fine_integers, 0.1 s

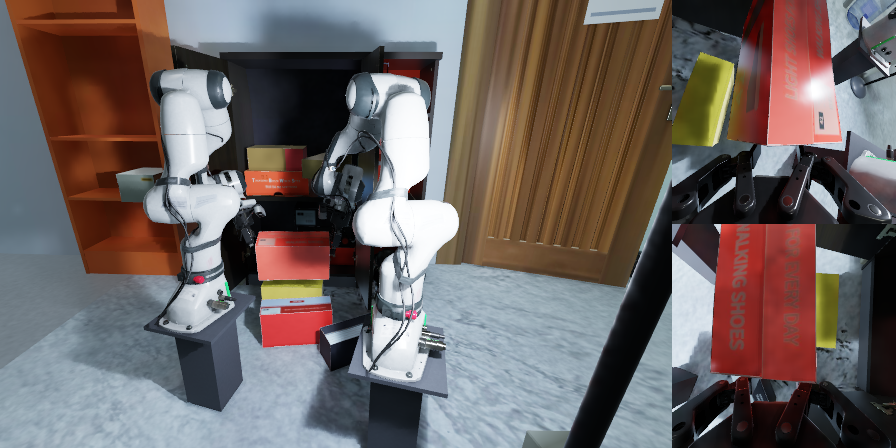R 403 2 396, -11 23 -97, 94 33 -3, 57. L 300 295 392, -27 -50 -82, -84 -30 46, 57. Camera -730 -333 921, 91 26 -33, 27 -96 1
40272,249,39550,-16938,-23718,-1855,5654,30046,29548,39160,21389,-13656,577,5708

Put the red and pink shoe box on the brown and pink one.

39585,4657,45163,-16460,-23621,-2728,5611,31807,27461,44767,21341,-13935,996,5669
